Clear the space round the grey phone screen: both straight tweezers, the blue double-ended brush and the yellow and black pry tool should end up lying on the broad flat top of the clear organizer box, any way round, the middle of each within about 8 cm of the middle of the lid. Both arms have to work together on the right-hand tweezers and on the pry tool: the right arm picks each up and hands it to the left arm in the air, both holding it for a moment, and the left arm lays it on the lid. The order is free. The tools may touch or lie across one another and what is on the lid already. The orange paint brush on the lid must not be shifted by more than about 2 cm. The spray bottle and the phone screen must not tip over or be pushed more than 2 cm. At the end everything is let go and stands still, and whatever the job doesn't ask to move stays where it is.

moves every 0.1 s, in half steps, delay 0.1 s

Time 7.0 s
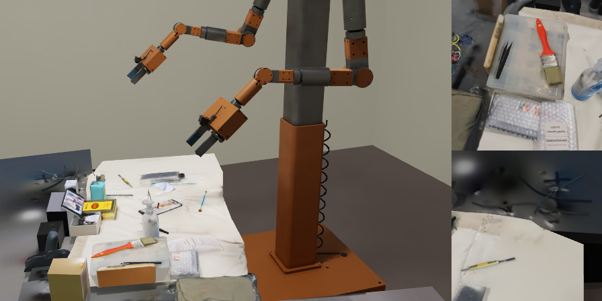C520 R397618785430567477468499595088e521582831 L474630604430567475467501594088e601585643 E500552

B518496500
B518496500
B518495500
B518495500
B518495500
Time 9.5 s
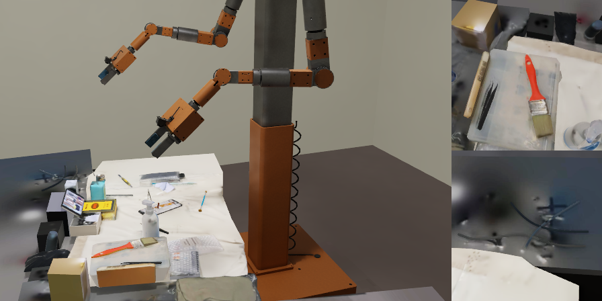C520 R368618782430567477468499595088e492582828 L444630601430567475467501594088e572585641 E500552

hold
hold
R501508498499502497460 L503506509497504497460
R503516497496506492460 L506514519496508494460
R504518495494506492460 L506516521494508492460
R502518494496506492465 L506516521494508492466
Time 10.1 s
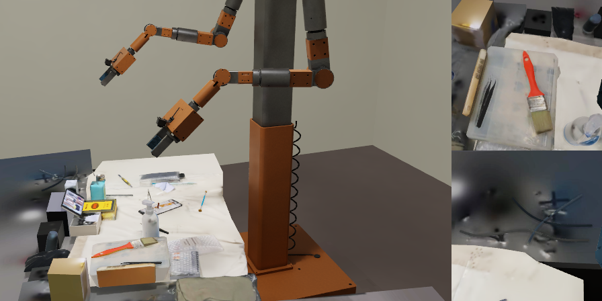C520 R369621782432569477470502595054e491582827 L445633604432569475471505595053e572585641 E500552

R504518495496506492478 L505516523496508494478
R504514495496506494490 L505514518496506494491
R503516497496506492500 L506514519496508494500
R502518494496506492500 L506516521494508494500
R502518494496506492500 L507518523494508492500
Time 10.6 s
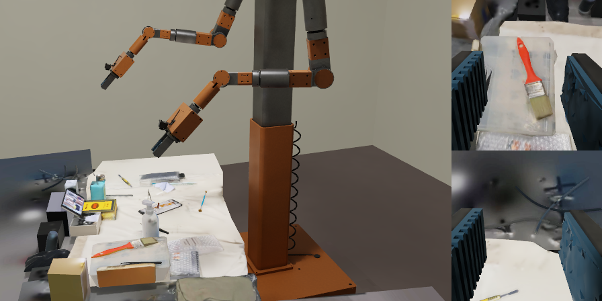C520 R370626780435573479476507597033e490582823 L447637609434572476478512597033e572585641 E500552

R504518495496506492500 L508516521496508492500
R504516495496506492500 L506516521496510492500
R504516495498506493500 L505514518496508494500
R501516496497506495500 L505514516496508494500
R504516495496506494500 L506516521494508494500
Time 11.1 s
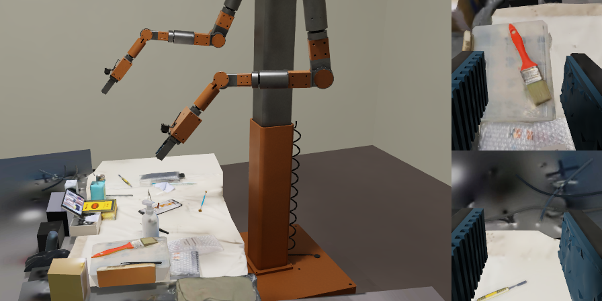C520 R371631779439577480482511598032e489581820 L448641615437575479487517598032e572585641 E500552

R504518495496508492500 L506516521494508494500
R504518495496508492500 L508516521496510492500
R504518495496506492500 L506516521496510492500
R503516497498506493500 L505514518496508494500
R501514496498506493500 L505512518496508494500
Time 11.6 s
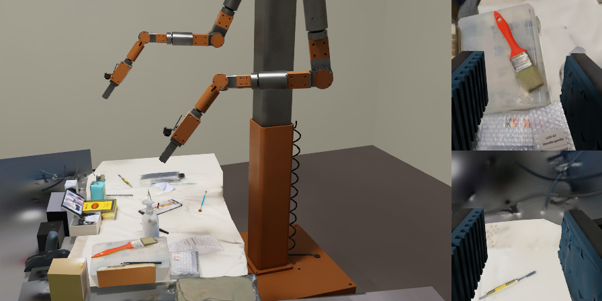C520 R371636778443580482490515598032e488581817 L450646621441578480496522598032e572585641 E500552

R502516494496506492500 L506516521496508494500
R504518495496508492500 L506516521496508494500
R504518495498508493500 L506516521496510492500
R504518495498506493500 L505516523496510492500
R504514495497506495500 L505512518496508494500
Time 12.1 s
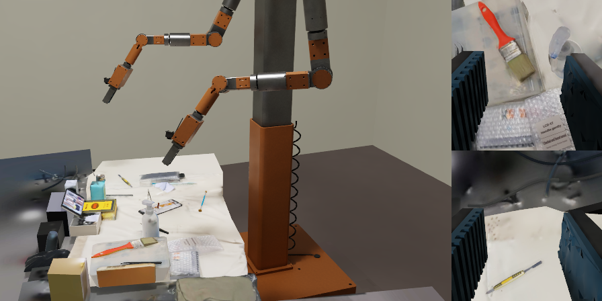C520 R372641777448584483497518598032e486580813 L452651627444581482506526596032e572585641 E500552

R502514494497506495500 L505514518496508494500
R504518495496508492500 L506516521496510494500
R503518497496508492500 L506516521497510495500
R504518495498506493500 L506516521498510493500
R504518495498508493500 L506516521496510492500
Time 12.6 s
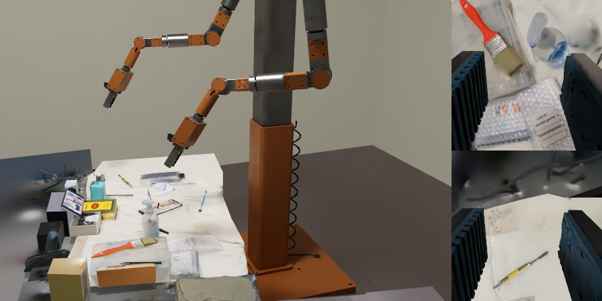C520 R373645776452586484504520598032e484579811 L453654632447583484515528595032e571585641 E500552

R502514494497508495500 L505512518496508494500
R502514494497506495500 L506512519497508495500
R504518495498506493500 L506514521497510495500
R504518495498508493500 L506516521496510494500
R504518495498508493500 L506516521496510494500
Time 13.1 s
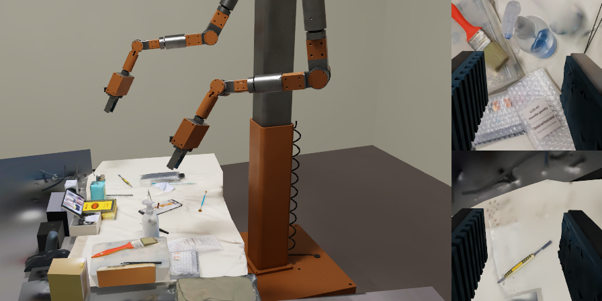C520 R374651775457589486514522597032e481577808 L455659637451586485526531592032e569585641 E500552

R504518495498508493500 L506516521496510494500
R502514494498506493500 L505514518497508495500
R501514496498506493500 L505514518497510495500
R503516497498508493500 L504514520497510495500
R504518495500508494500 L506514521498510493500
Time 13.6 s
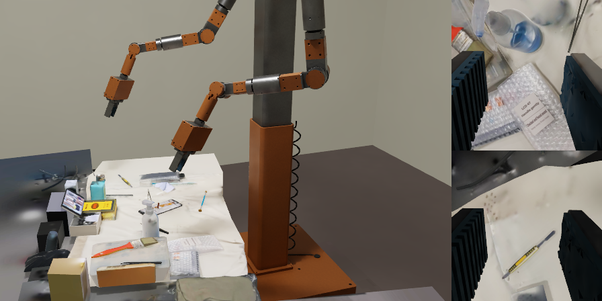C520 R375656774462592487522522595032e477576806 L457663642454588487536532588032e567585641 E500552

R504518495500508494500 L506516521498510493500
R504518495498508493500 L504516520496510494500
R501514496497508495500 L505512518497510495500
R502514494497508495500 L504512520499510496500
R504518495500508494500 L506516519497510495500
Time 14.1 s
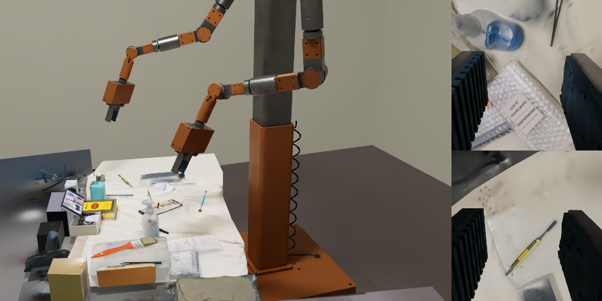C520 R376660773466593489529522593032e474574804 L458667648458590489545531584032e565585641 E500552

R504518495500508494500 L506516521497510495500
R502516494498508493500 L506514521497510495500
R504518495498508493500 L505516523497512495500
R501514496499506496500 L505514518497510495500
R501514496500506494500 L505512516497508495500
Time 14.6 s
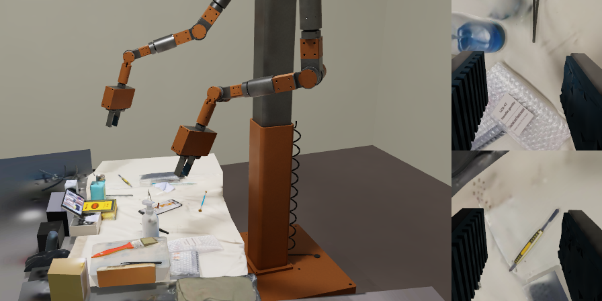C520 R377665772471595491538520590032e469570802 L460672653462592490555531578032e562585641 E500552

R504516495500508494500 L506514521497510495500
R504518495500508494500 L505516523497512495500
R503518497500508494500 L503516522497512495500
R501516496500510494500 L506516521497510495500
R501514496500508494500 L505512518499508496500
